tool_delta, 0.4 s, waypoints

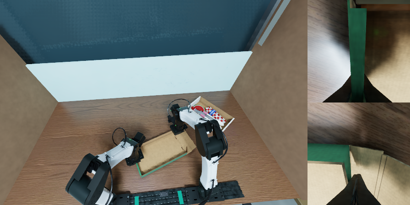R 149 835 419, 0 100 -2, 90 1 43, 0. L -132 852 238, -1 100 -2, 91 1 42, 8. Camera 872, -2 76 65, 100 2 0

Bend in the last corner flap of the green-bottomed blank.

R505503476501504501500 L500500500500500500492
